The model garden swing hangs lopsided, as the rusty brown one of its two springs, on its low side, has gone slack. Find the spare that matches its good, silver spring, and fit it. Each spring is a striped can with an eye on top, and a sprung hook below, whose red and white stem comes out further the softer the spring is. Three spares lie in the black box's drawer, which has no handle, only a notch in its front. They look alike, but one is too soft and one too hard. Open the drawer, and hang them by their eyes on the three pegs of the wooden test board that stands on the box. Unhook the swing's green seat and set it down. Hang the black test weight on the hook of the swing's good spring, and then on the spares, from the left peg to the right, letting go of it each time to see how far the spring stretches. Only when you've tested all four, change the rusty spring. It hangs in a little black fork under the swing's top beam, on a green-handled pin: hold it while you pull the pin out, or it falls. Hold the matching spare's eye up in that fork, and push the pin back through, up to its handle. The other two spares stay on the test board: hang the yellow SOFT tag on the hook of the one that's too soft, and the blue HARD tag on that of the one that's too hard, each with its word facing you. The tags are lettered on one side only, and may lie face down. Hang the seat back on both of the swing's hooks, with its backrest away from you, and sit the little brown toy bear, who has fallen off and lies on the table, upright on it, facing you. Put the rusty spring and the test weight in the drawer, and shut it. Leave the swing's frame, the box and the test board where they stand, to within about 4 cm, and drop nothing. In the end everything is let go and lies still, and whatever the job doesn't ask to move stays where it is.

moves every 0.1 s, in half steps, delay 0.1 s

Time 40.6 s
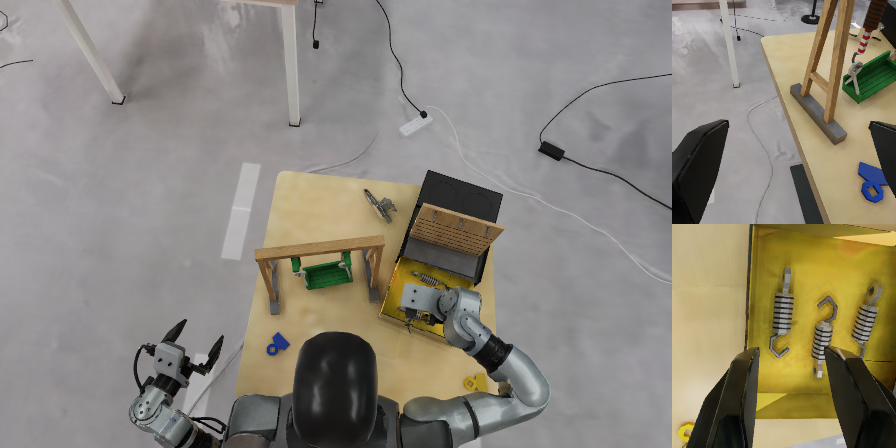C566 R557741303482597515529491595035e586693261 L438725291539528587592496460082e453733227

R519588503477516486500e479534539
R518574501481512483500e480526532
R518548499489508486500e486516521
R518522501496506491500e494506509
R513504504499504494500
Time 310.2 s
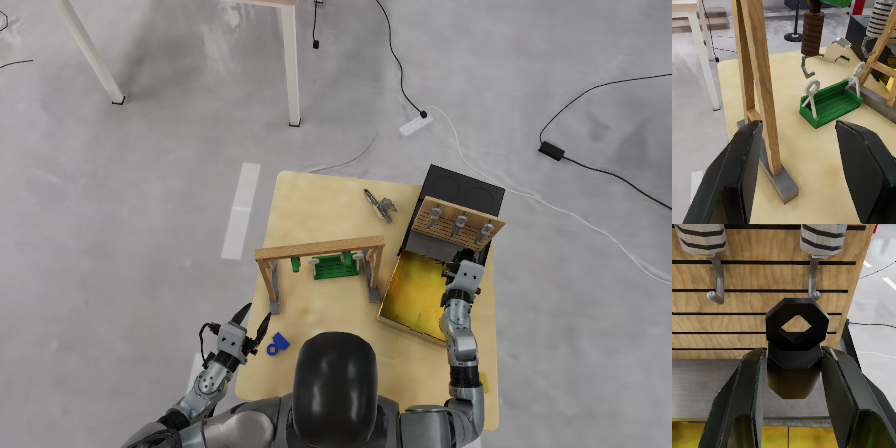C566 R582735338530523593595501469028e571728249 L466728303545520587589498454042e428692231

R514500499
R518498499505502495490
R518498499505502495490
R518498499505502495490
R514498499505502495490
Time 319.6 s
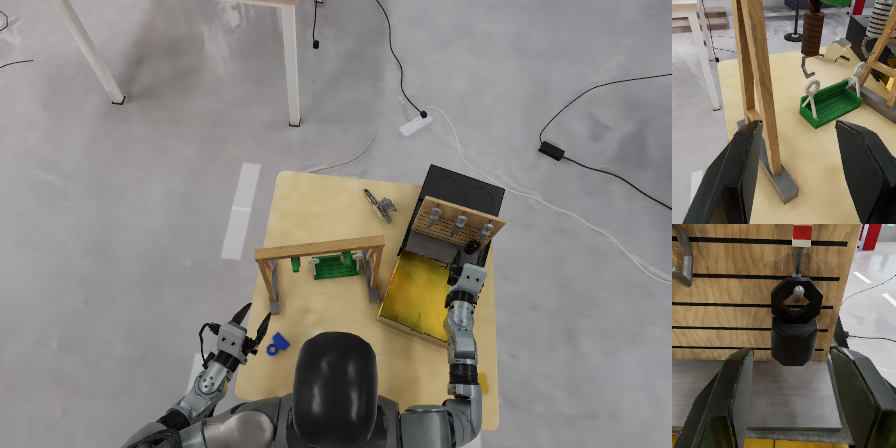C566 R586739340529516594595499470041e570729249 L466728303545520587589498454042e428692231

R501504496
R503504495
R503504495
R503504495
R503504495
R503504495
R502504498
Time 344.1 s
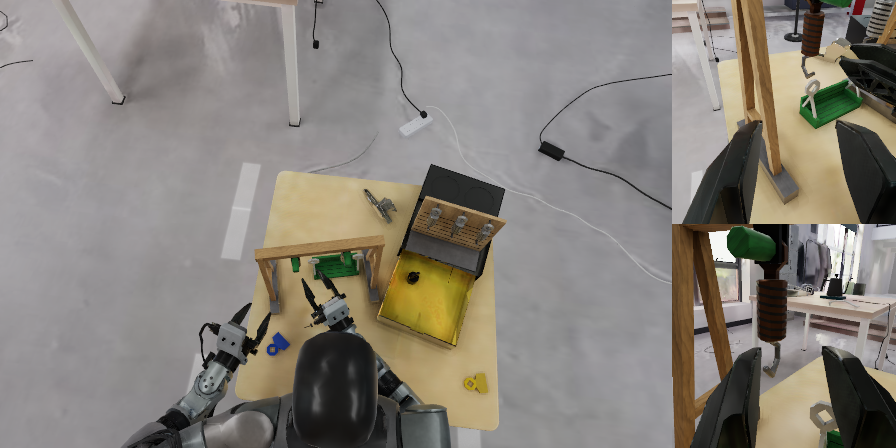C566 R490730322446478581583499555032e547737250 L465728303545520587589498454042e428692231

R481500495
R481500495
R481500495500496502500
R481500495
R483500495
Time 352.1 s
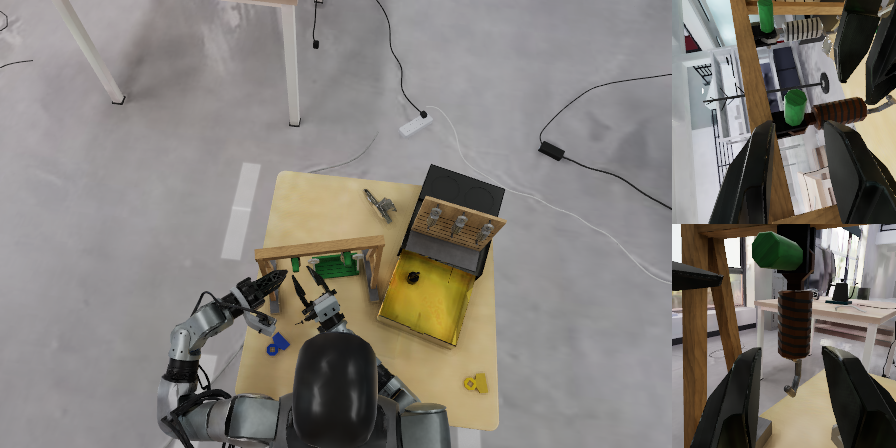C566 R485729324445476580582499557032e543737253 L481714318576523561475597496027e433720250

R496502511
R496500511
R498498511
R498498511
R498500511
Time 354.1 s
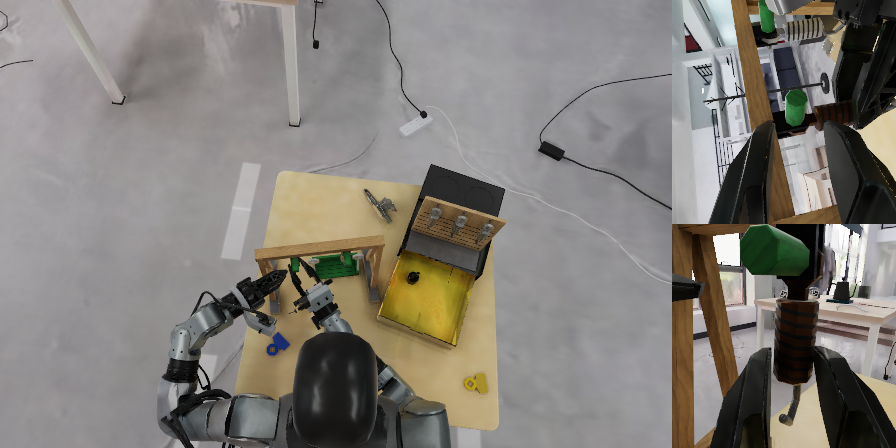C566 R481728329445477580582499557021e540736258 L481714318576522561475597496027e432720250

R503498504
R503498504
R503498504
R503498504
R503498504
R501498504
hold
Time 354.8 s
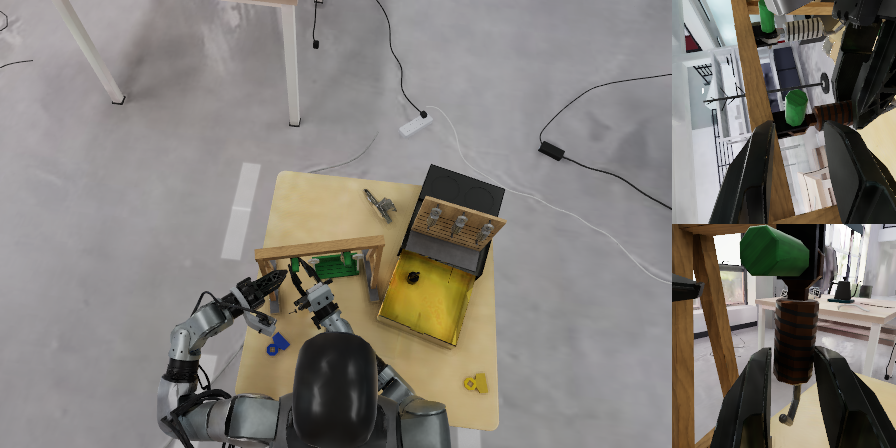C566 R481728329444477580582499557021e540736258 L481714318576522561475597496027e433720251

hold
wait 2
L503500506
L508502509
L510506510498502502500
L508510511
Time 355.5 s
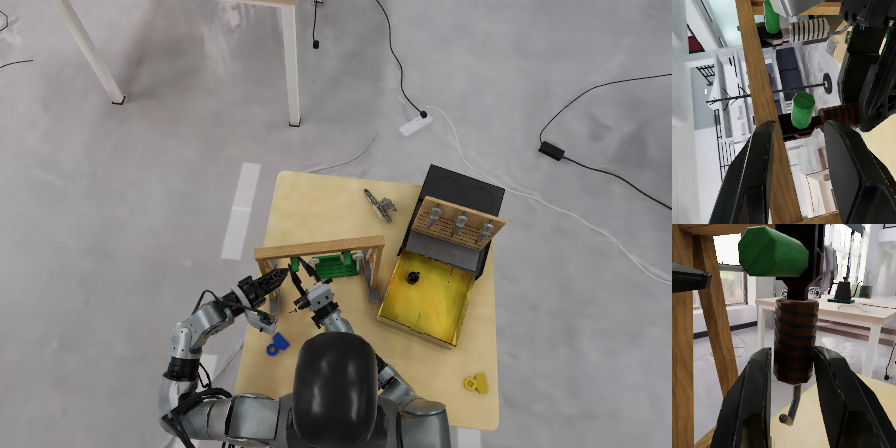C566 R481728329444477580582499557021e540736258 L482713318576521561475597497027e433720252

L508512511
L506512511
L504512509
L504510509498500502500
L506510509
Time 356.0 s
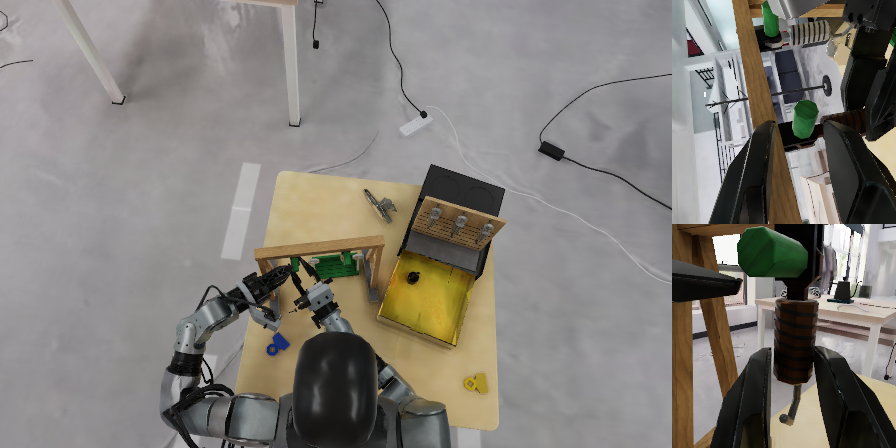C566 R481728329444477580582499557021e540736258 L484714320577522560474597497027e433720254

L506510509
L506510509
L506510509
L506510509
L506510509
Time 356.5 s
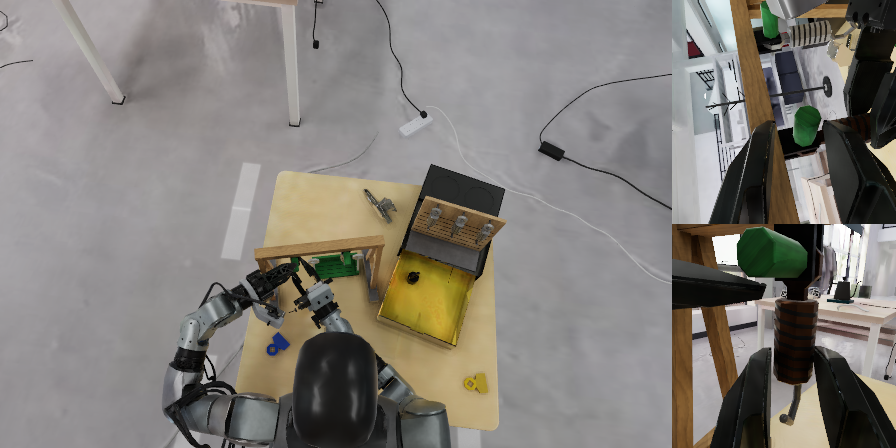C566 R481728329444477580582499557021e540736258 L486714321577522560474597497027e434720256

L508510509
L505510507
L505510507
L503508506498500502473
L501508504498500502473
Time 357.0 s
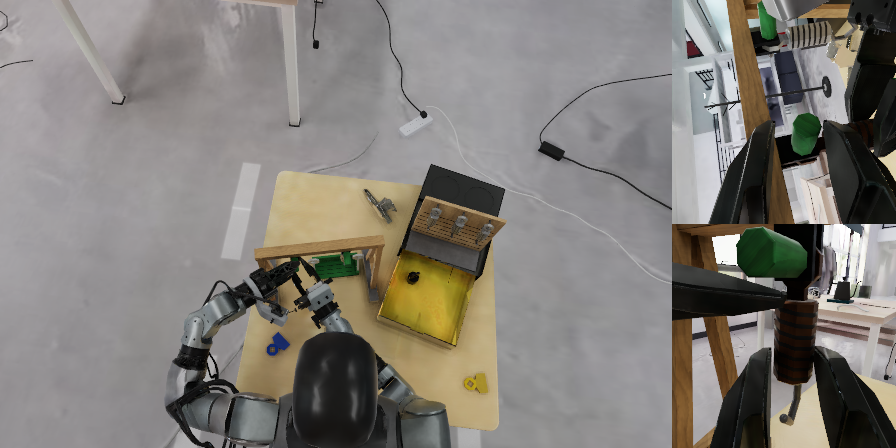C566 R481728329444477580582499557021e540736258 L487715323577523560474597497021e434721257

L498508502498500502487
L498506502498500502487
L498506502498500502487
L498506502
L498506502
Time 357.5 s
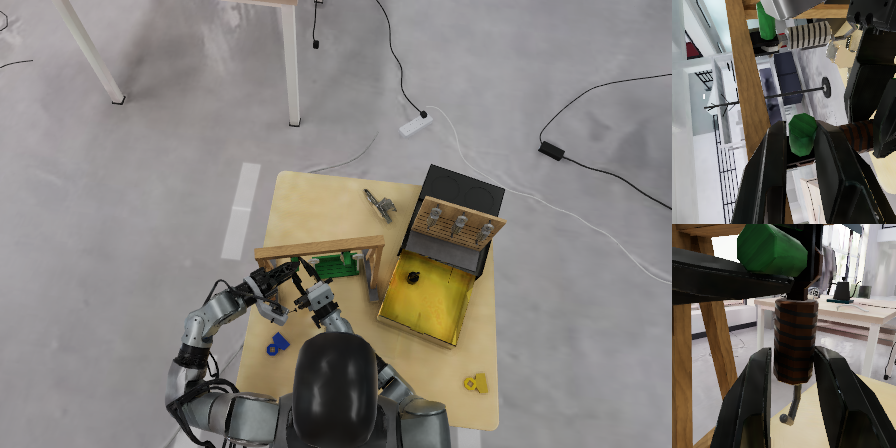C566 R481728329444477580582499557021e540736258 L487715323577523559474596497014e434721258

L498506502
L498506502
L500506500
L500504500
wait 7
L499502496
L500502492
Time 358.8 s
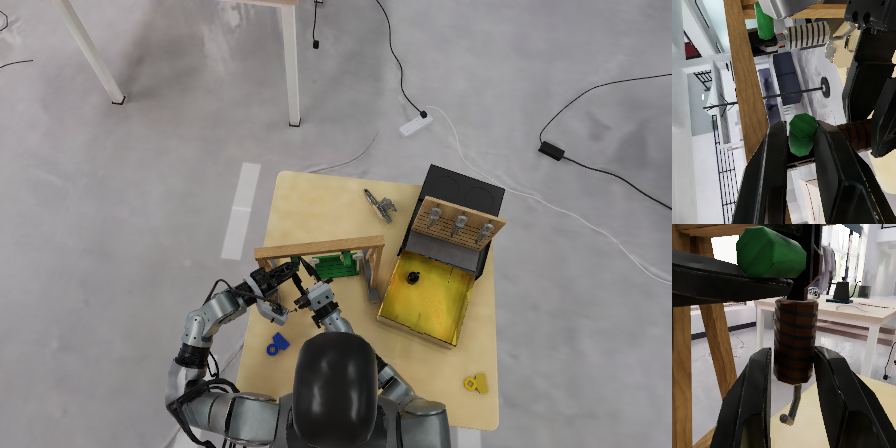C566 R481728329445477580582499557021e540736258 L487715323577523559473596496014e434721258

L500502488
L500500490
L500500490
L500500490
L502500487
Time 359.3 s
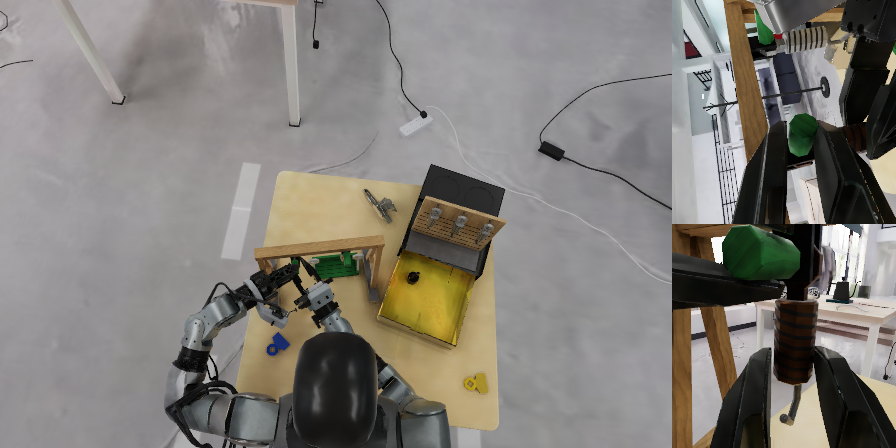C566 R481728329445477580582499557021e540736258 L487715321577524560473596496014e434721256

L500500492
L500500492
L500500490
L500500488
L500500492
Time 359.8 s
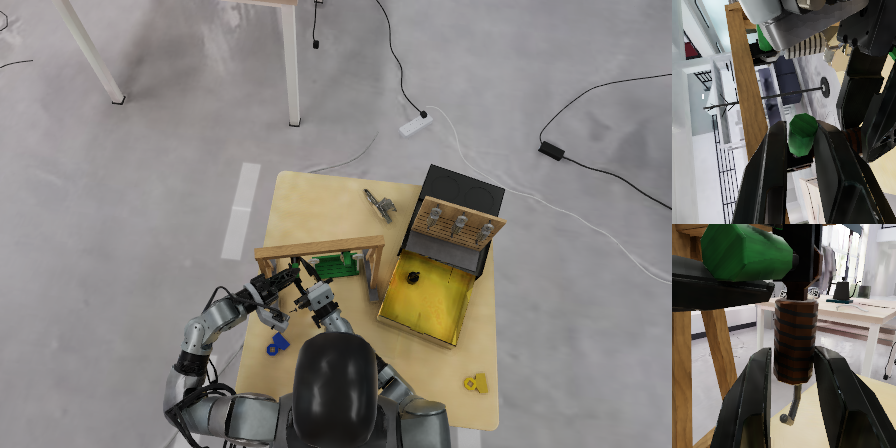C566 R481728329445477580582499557021e540736258 L488715319577524560473596497014e434721254

L500500492
L500500490
L500500490
L499500492
L499500494
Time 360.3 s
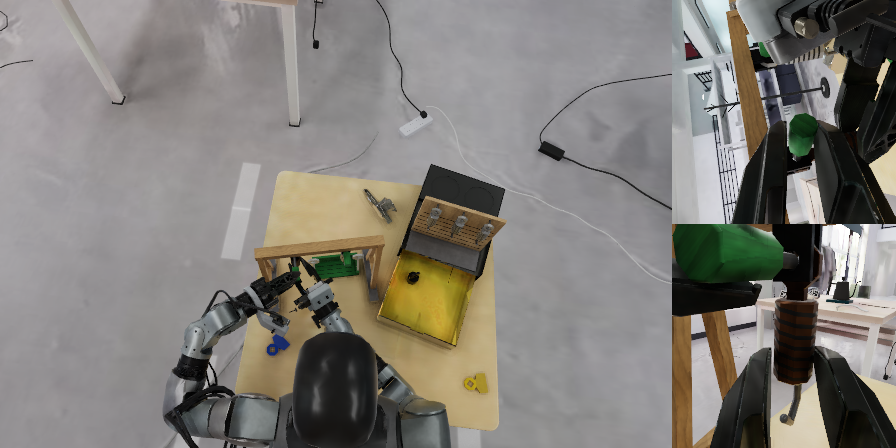C566 R481728329445477580582499557021e540736258 L488715318577524560473596497014e434722253

L499500496
hold
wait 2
L500498498
L499498496
L499498496
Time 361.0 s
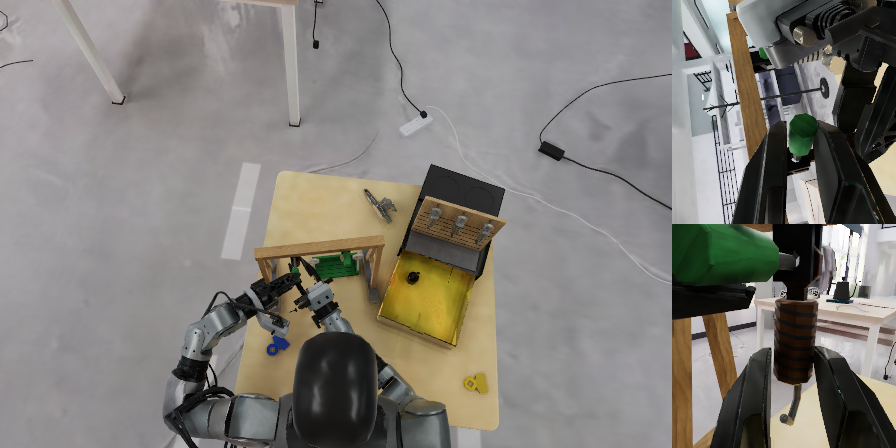C566 R481728329445477580582499557021e540736258 L488716317577524559473596496014e434722252

L499498496
hold
hold
hold
hold
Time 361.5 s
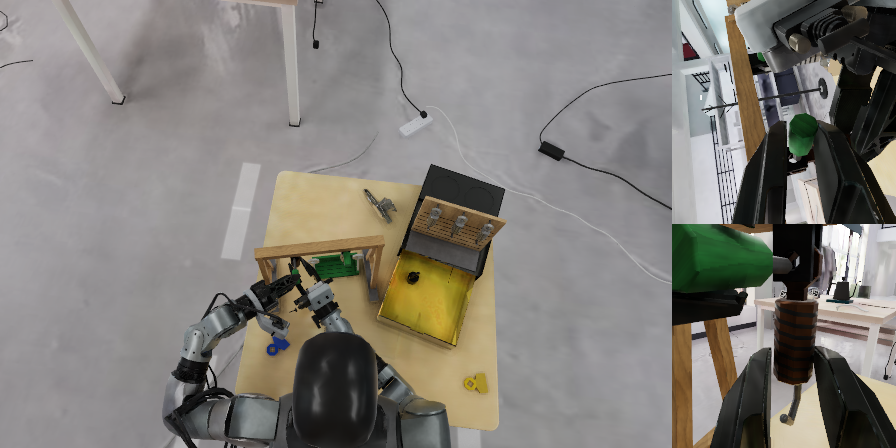C566 R481728329445477580582499557021e540736258 L488716316577524559472596496014e434722251

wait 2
L500498498
hold
L502498498
L504496497
L504496497
L502498498
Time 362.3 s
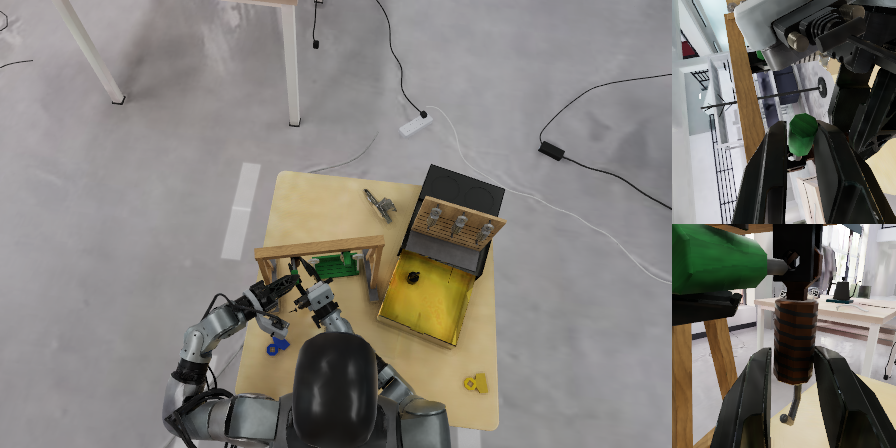C566 R481728329445477580582499557021e540736258 L487716316576525560473596495014e434722251

L504498497
L504498497
L504496497
L504496497
L504498497
L504496497
L504496497
L504498497
L504498497
L504498497
R500502500 L504498497
R500504500 L504498497
R500510500 L504498497
R500512500
R500512500
R500512500
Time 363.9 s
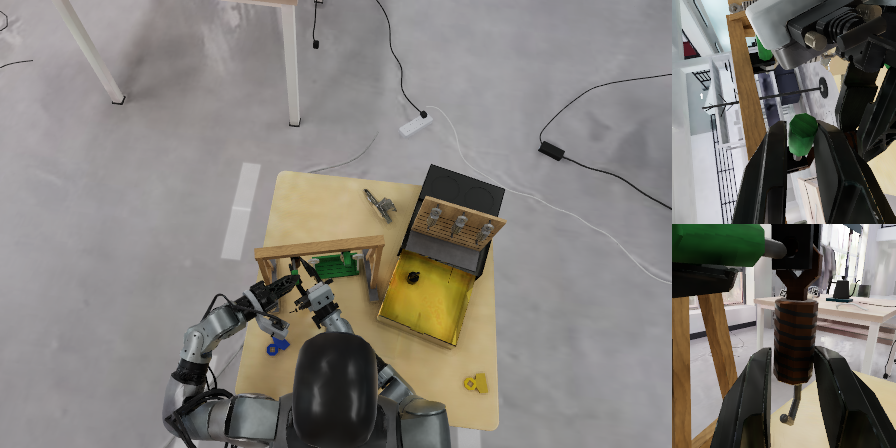C566 R482729329445477580582500557021e540736258 L487716316577524560473596496014e434722251

R500512500
R500506500
R498504500
R498504500
R498508500
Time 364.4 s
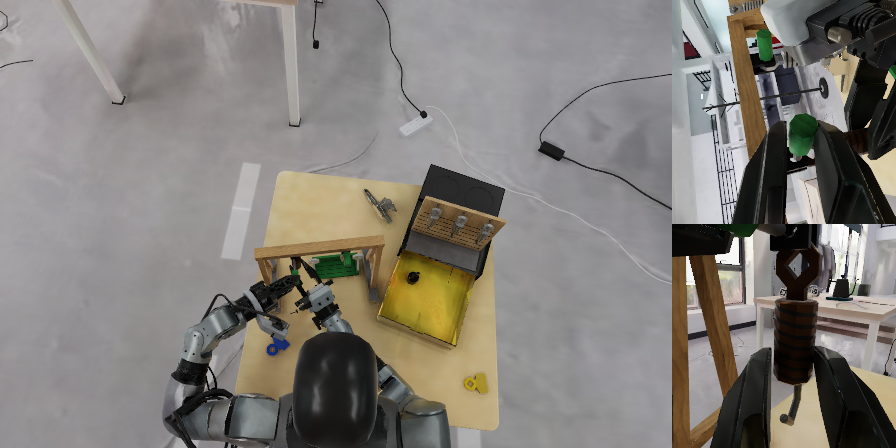C566 R482731329445477580582500557021e540736258 L488716316577524560473596496014e434722251

R500508500
R500506500
Re501498506 Le500500500
R498504500
R498506500
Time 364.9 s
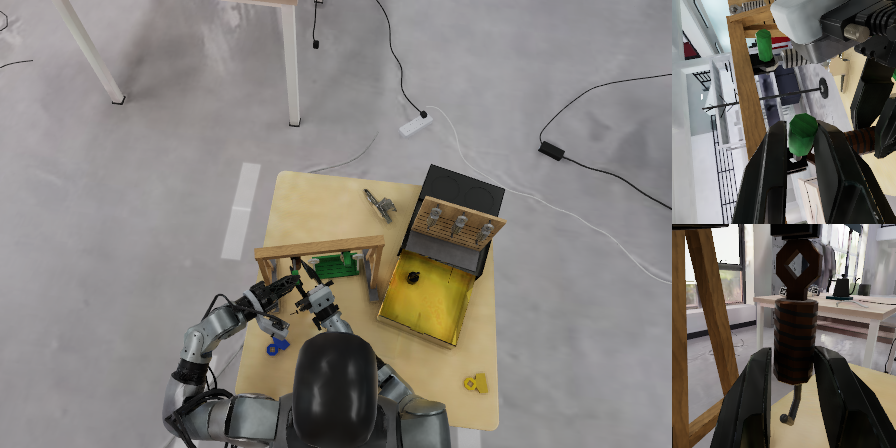C566 R482732329445477580582499557021e539735259 L488716316577524559473596496014e434722251

R500510502
R500508502
R500506502
R502506502
R502504502
